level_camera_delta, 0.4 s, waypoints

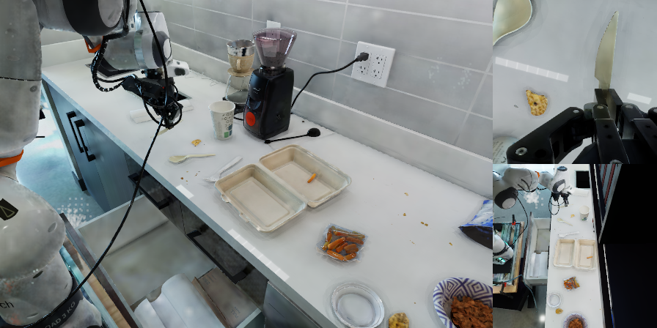R -257 514 942, 2 100 0, -84 2 54, 10. Camera 576, 0 58 81, 100 0 0

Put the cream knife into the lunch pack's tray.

R626472384499448502491
